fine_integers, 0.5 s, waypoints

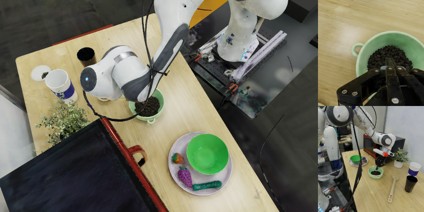R 519 -63 86, -52 2 -85, 4 100 0, 0. Camera 795 338 940, -30 -34 -89, -74 68 -1
51856,-6258,8558,-492,-25885,-122,0

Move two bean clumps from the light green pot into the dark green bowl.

50328,-2477,6823,-7632,-24787,-2182,0
